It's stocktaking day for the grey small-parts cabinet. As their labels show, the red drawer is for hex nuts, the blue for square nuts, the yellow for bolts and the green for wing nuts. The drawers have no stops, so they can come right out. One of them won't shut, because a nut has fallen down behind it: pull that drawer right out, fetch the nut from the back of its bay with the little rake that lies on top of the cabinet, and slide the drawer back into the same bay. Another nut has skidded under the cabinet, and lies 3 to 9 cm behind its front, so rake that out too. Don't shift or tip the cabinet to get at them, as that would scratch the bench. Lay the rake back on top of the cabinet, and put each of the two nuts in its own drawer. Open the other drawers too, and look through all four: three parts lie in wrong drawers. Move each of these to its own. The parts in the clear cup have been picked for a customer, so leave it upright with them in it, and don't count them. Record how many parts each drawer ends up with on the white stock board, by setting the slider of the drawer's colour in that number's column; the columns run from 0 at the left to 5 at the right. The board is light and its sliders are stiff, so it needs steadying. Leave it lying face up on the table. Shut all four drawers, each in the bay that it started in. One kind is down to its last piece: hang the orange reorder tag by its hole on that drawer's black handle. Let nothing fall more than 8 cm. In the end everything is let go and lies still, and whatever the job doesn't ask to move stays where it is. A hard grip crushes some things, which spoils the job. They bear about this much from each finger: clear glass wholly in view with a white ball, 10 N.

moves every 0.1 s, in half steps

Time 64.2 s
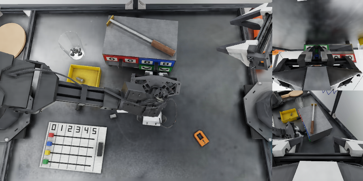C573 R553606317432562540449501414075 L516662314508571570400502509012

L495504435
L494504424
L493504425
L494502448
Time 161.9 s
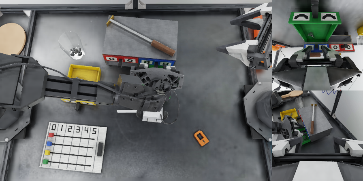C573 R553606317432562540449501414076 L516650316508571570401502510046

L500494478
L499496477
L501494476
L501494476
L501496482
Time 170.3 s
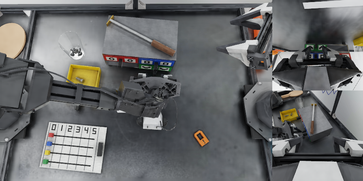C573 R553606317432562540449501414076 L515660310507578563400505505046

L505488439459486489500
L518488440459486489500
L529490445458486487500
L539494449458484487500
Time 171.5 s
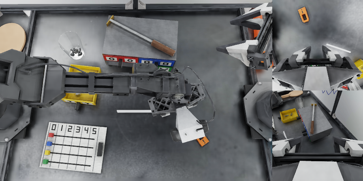C573 R553606317432562540449501414076 L532658281517598496406515468046

L548512454457482490500
L549510456456482488505
L550508453456484488505
L550508453454484489500
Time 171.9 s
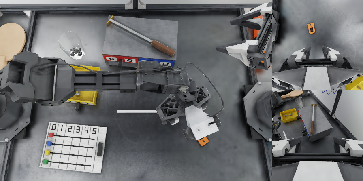C573 R553606317432562540449501414076 L539659272524593474411511456050

L551508455454482489500
L536506472470488491500
L531506476474488494500
L533504475473488492500
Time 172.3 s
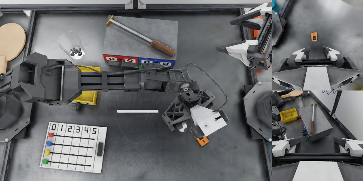C573 R553606317432562540449501414076 L545660266531586459415506448050

L533504475471488493500
L524504486481492495500
L521504489483494496500
L522502491483492496500
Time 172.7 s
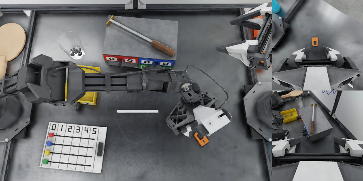C573 R553606317432562540449501414076 L548660262535580452417502444050

L521504489482492494500
L520504492485492495500
L518504492485494495500
L517510493486494497500
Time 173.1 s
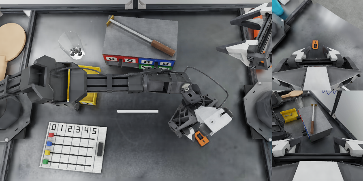C573 R553606317432562540449501414076 L550660260537576447419500442050

L517504495488494496500
L514502498491496495500
L512500502494496496500
L509504505
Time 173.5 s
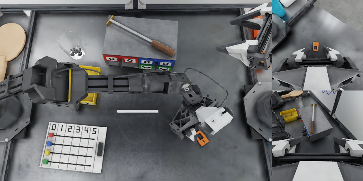C573 R553606317432562540449501414076 L552660258540573445420499440050

L506504504
L504504505
L504504505
L503506503
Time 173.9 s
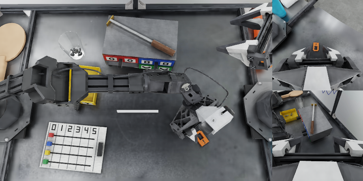C573 R553606317432562540449501414076 L552660258541573445420498440050

L502506506
hold
hold
hold
L502496499
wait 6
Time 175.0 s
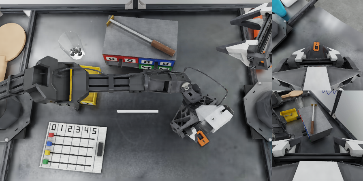C573 R553606317432562540449501414076 L552661259541572444421498439050

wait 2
L504514494
L509524490500498500500
L510526487
L510522487500496500500
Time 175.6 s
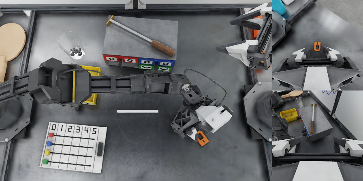C573 R553606317432562540449501414076 L554664259541572445421498439050

L507512486
L504512483
L500514485
L499516487
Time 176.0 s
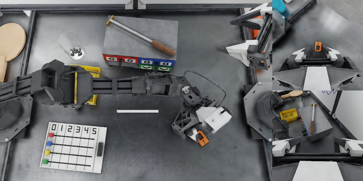C573 R553606317432562540449501414076 L555666259543572446422499437050

L499516487
L497520488
L495516487
L495508487
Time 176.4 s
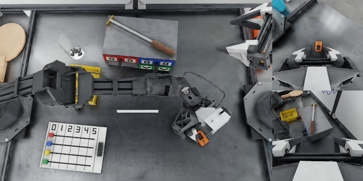C573 R553606317432562540449501414076 L555668259543572446422499437050

L495506487
L495506487
L494506485
L495506487
L496504486
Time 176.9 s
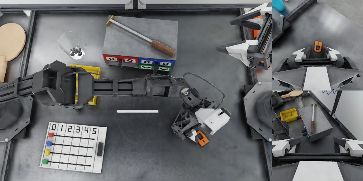C573 R553606317432562540449501414076 L555669259543572446422498437050

L497500493
L498502496
hold
hold
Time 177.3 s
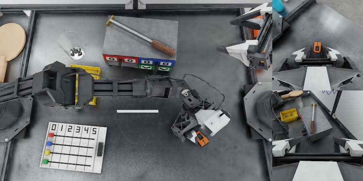C573 R553606317432562540449501414076 L555669258542572445422498437050

L500500500500500500460
L499500498500500500460
L499504503501500502464
L500502504501500502472
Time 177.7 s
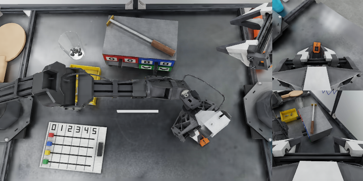C573 R553606317432562540449501414076 L555669257542572445422498438029

L499500503500500500472
L502500504500500500472
L497454508
L492410512
